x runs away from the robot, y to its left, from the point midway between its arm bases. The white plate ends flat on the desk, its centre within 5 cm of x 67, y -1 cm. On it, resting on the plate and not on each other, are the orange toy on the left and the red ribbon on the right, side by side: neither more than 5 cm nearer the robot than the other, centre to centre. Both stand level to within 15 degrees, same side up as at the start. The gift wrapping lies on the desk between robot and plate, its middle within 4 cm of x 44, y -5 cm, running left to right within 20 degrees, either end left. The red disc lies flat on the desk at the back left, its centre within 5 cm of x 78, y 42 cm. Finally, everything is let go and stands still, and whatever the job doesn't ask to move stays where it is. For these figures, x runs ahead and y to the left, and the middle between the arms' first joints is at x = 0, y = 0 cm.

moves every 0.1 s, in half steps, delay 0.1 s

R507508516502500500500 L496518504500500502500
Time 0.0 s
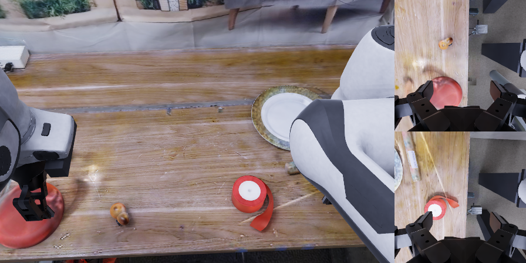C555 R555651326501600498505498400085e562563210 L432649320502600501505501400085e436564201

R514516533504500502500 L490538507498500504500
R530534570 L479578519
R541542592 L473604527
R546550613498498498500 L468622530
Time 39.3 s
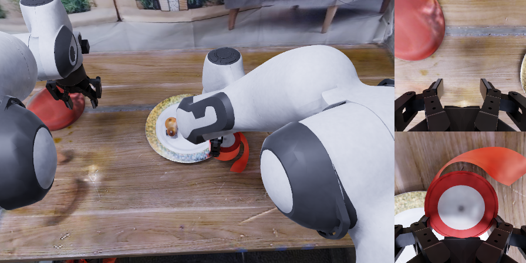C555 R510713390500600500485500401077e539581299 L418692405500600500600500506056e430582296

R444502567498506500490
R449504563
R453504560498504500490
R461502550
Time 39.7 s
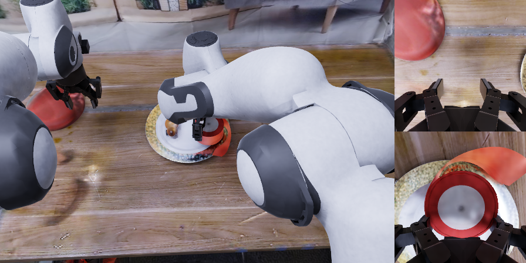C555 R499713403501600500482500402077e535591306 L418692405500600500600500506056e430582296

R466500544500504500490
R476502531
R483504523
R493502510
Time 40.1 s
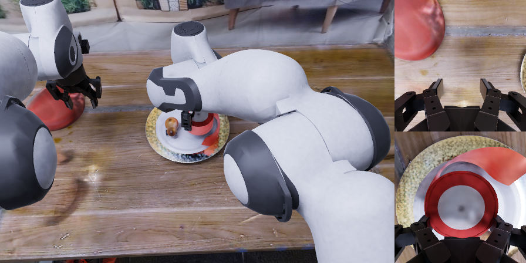C555 R492713411501600500480500402077e532598310 L418692405500600500600500506056e430582296

R498500504
hold
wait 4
R502516500
R504532500498502502490
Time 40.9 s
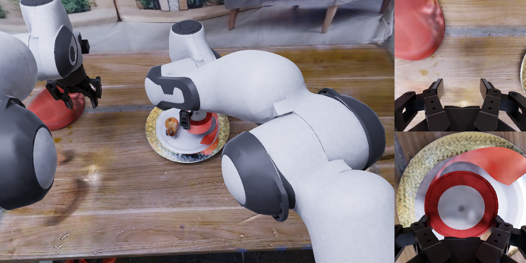C555 R492714411501600500480500402077e531600311 L418692405500600500600500506056e430582296

R502536500
R500528504
R496508502502498500514
R500508502500498500508
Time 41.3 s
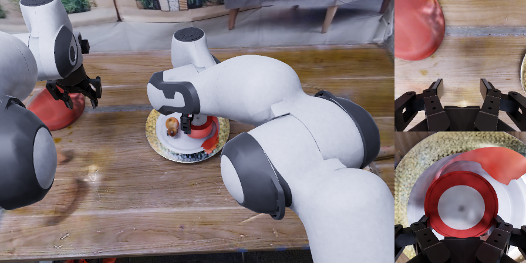C555 R492719411500600499479499402077e531603312 L418692405500600500600500506056e430582296

R502508502500500500508
R502506502
R498504504
R494506504
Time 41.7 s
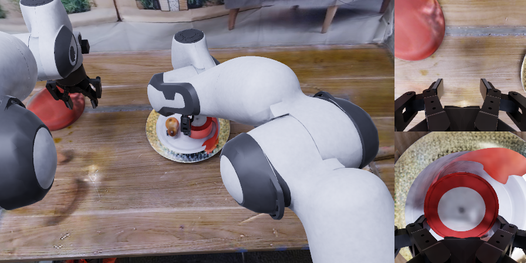C555 R492720411500600499479499402085e531604312 L418692405500600500600500506056e430582296

R488506505
R486504505
R490502503
hold
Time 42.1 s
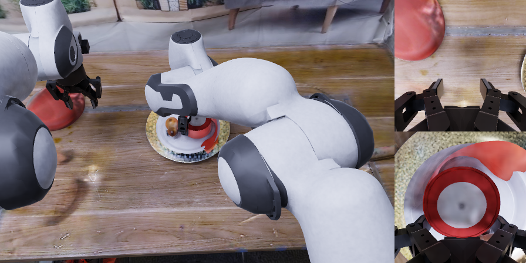C555 R490721412500600499479499402085e530605313 L418692405500600500600500506056e430582296

hold
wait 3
R500480500
R500460500
R508424496
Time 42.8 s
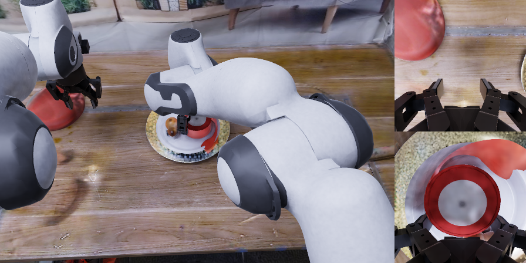C555 R490719412500600499479499402085e531604312 L418692405500600500600500506056e430582296

R518406491
R557426481500496498479
R585458474500492498479
R616494468500490500482
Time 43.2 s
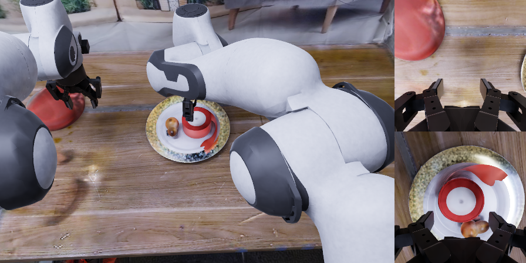C555 R497702410501600499481499402076e535593307 L418692405500600500600500506056e430582296

R624502466502488502492
R628502461502488502500
R626500460502488500500
R624500462500488500500
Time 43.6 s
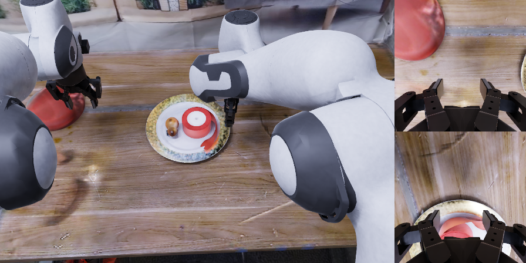C555 R524702404500600499489499401064e545582302 L418692405500600500600500506056e430582296

R626500462500486500500
R628502463502488502500
R628502463502488502500
R624502462502488502500
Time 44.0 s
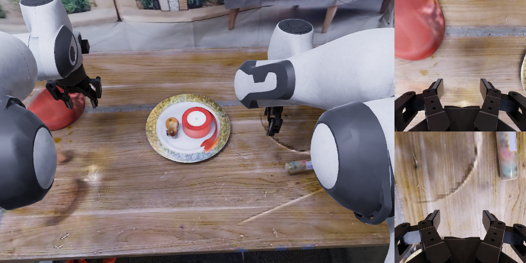C555 R551703396501600499498499400064e555576297 L418692405500600500600500506056e430582296

R622500464500488500500
R622500464500488500500
R624500464500488500500
R626500464502488502500
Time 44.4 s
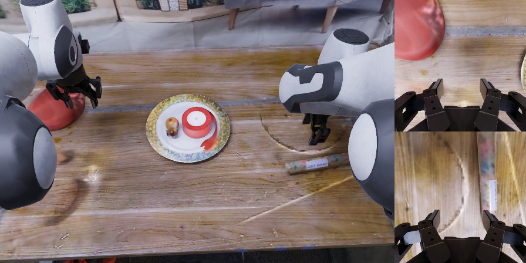C555 R578703389501600499507498400064e564573293 L418692405500600500600500506056e430582296

R624500462502488502500
R608500468502490502500
R591500475502490500500
R559500483500492500500
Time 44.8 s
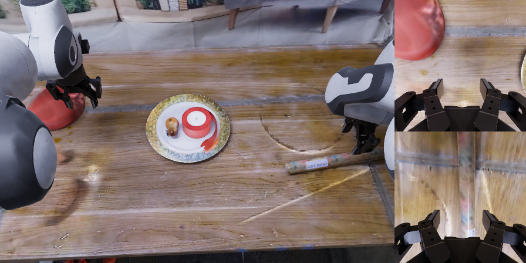C555 R604703382500600499515499401064e572572291 L418692405500600500600500506056e430582296

R541502490
R514502497
hold
hold
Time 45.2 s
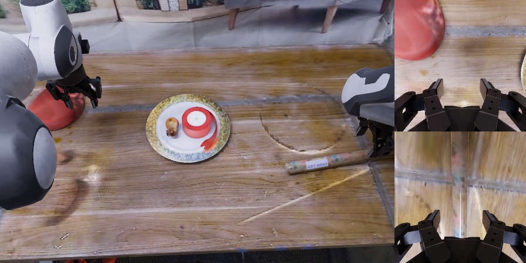C555 R612703380500600499517499401064e574573291 L418692405500600500600500506056e430582296

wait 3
R500514500
R502528500
R504554504502498500500
R506568506
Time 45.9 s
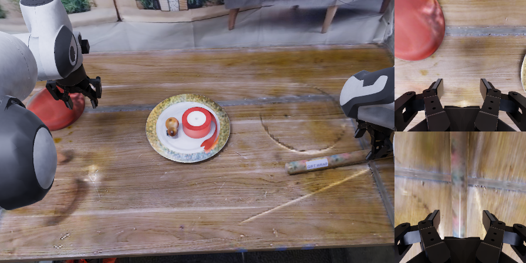C555 R611707380500600499517499402064e575574293 L418692405500600500600500506056e430582296

R504562506
R502548506
R500530504
R502524502
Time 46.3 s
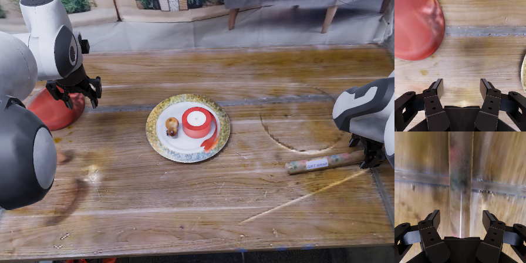C555 R612718380500600499518499402064e577580299 L418692405500600500600500506056e430582296

R502512502500500500460
R502502504500500500460
R500498504500500500460
R500500502500500500460
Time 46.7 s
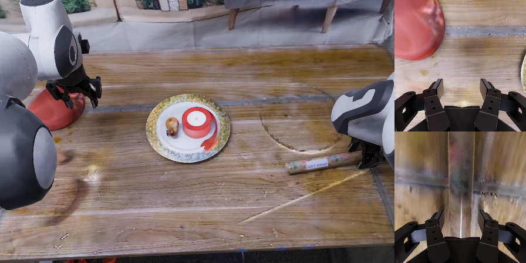C555 R612721380500600499518499402046e577581300 L418692405500600500600500506056e430582296

R500500500500500500460
R500500500500500500469
R500500500500500500469
R500482500500500500469
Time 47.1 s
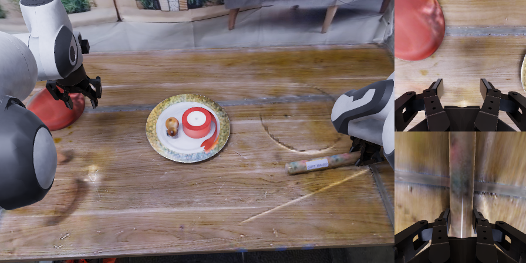C555 R612721380500600499518499402031e577581299 L418692405500600500600500506056e430582296

R500464500
R498430500
R496414498
R472426491
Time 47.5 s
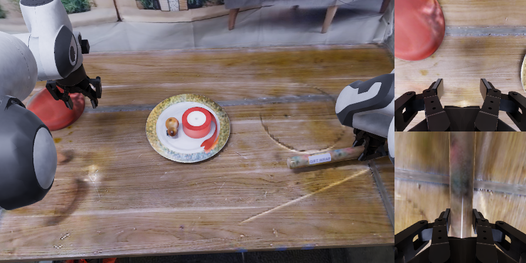C555 R612711381500600500518500402031e575577295 L418692405500600500600500506056e430582296

R451448483
R415480474500502498490
R393494468500504498490
R380500466502504498490
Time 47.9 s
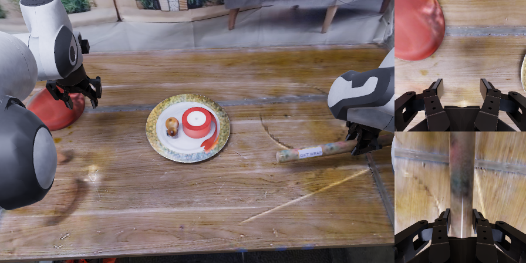C555 R598702377500600499517499401031e570569287 L418692405500600500600500506056e430582296

R381500468502506498490
R385498468
R386498466500504498490
R381498468500504500490
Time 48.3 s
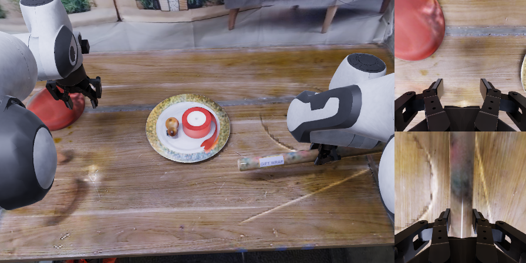C555 R573702370500600499514499401031e563565280 L418692405500600500600500506056e430582296

R381498468500504500490
R383498470502506500490
R383498468502506498490
R383498468
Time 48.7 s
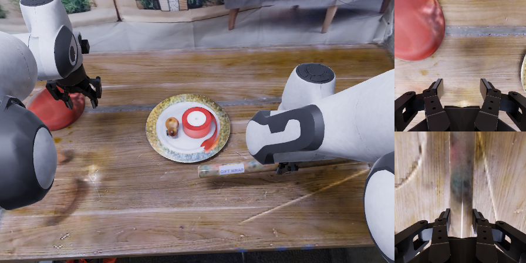C555 R547702363499600499511499401031e556563276 L418692405500600500600500506056e430582296

R383498470500504498490
R383500472502506500490
R383500470
R393504472500504500490
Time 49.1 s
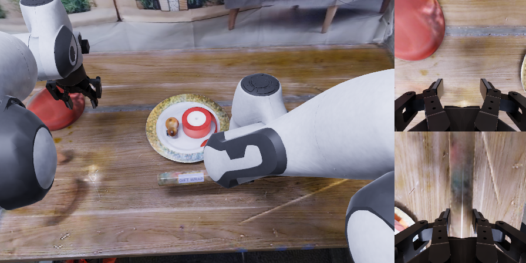C555 R521702356500600499508499400031e551562274 L418692405500600500600500506056e430582296

R407508477
R440532491
R466552496
R490556503
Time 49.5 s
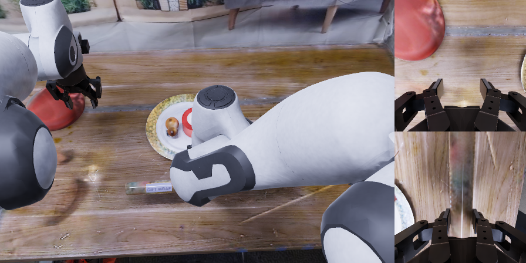C555 R504706351500600499506499400031e546564276 L418692405500600500600500506056e430582296

R498542506
R500512506
hold
R498498504
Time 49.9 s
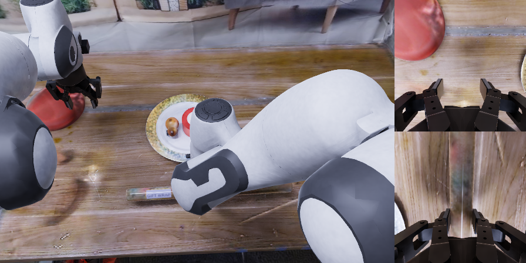C555 R504713351500600499506499400031e544567282 L418692405500600500600500506056e430582296

hold
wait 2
R500512502502502498490
R500524502
R498532500
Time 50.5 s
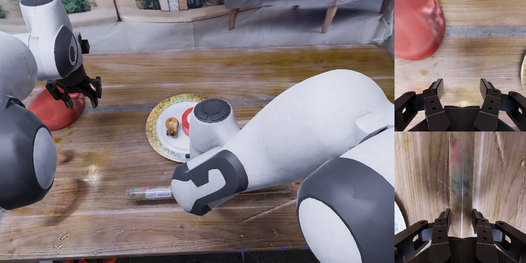C555 R504714351500600499505499400031e543568283 L418692405500600500600500506056e430582296

R498530502
R500522504
R500518504
R500508502500500500525
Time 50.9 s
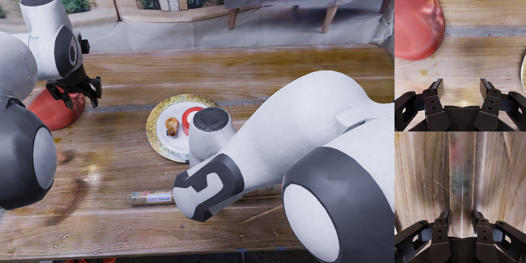C555 R504720351500600499505499400031e542570286 L418692405500600500600500506056e430582296

R500500502500500500525
R500496502500500500525
R500498498500500500517
R500500498500500500508
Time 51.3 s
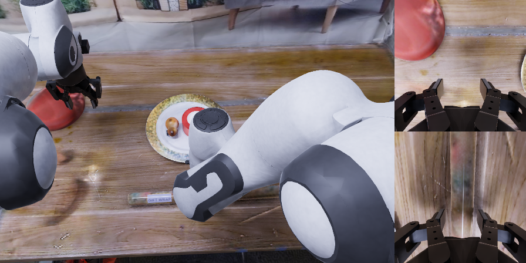C555 R504720351500600500505500400052e541571287 L418692405500600500600500506056e430582296

hold
hold
R500482498
R500464498
R502424496
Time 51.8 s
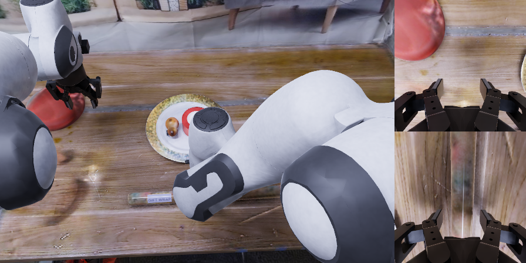C555 R503718351501600500505500400056e542569285 L418692405500600500600500506056e430582296

R504398494
R525386479498500500529
R542390466498500500529
R554418459500500502526
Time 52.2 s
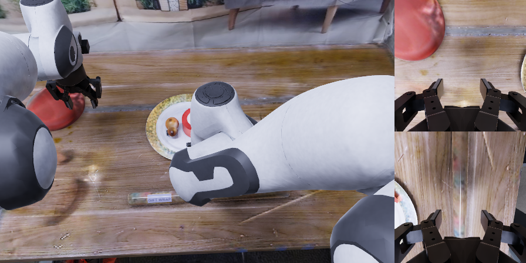C555 R506697349501600500505500400064e548561269 L418692405500600500600500506056e430582296

R550436461500500502516
R538464468500498502507
R525474479
R510488493
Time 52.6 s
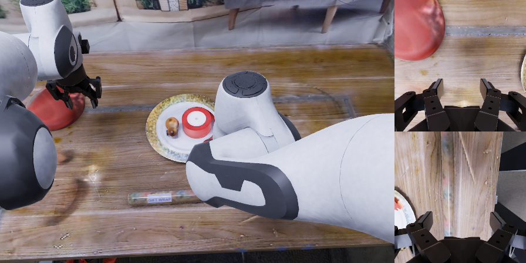C555 R516685343500600500506500400085e554557252 L418692405500600500600500506056e430582296

R502498496
hold
hold
hold
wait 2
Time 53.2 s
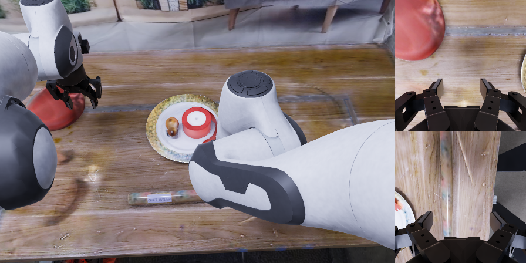C555 R516684342500600500506500400085e555556250 L418692405500600500600500506056e430582296

hold
hold
hold
hold
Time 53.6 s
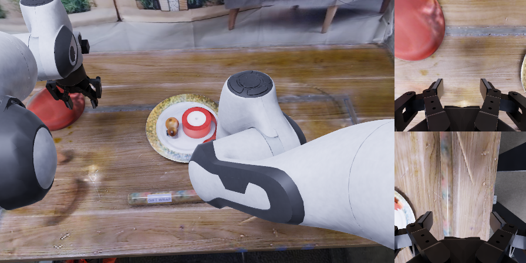C555 R516684342500600500506500400085e555556250 L418692405500600500600500506056e430582296

hold
hold
hold
hold
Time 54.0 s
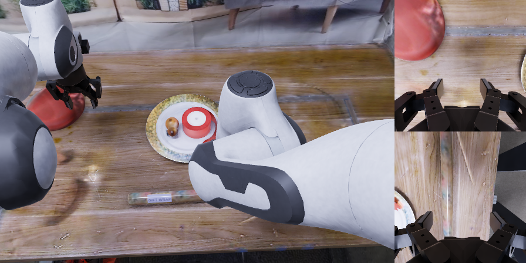C555 R516684342500600500506500400085e555556250 L418692405500600500600500506056e430582296

hold
hold
hold
hold
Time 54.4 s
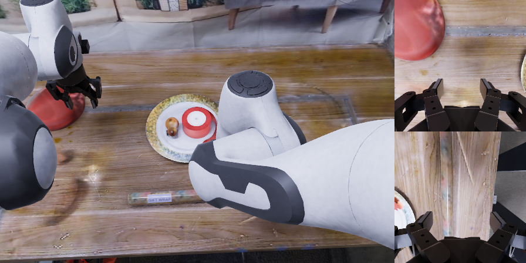C555 R516684342500600500506500400085e555556250 L418692405500600500600500506056e430582296

done
